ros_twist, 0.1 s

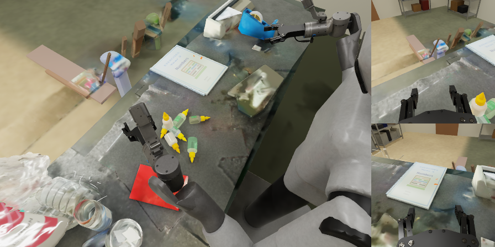R 370 -424 188, 88 39 -28, 41 -91 -1, 72. L 548 197 166, 85 -41 -33, -43 -90 0, 58. Camera 201 427 761, 30 -44 -84, -83 -56 0

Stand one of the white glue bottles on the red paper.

right_twist: {linear: {x: 0.000, y: 0.000, z: 0.000}, angular: {x: 0.00, y: 0.00, z: 0.00}}
right_gripper: {position: 0.072}
left_twist: {linear: {x: -0.125, y: -0.125, z: -0.089}, angular: {x: 0.00, y: 0.42, z: -1.13}}
left_gripper: {position: 0.058}
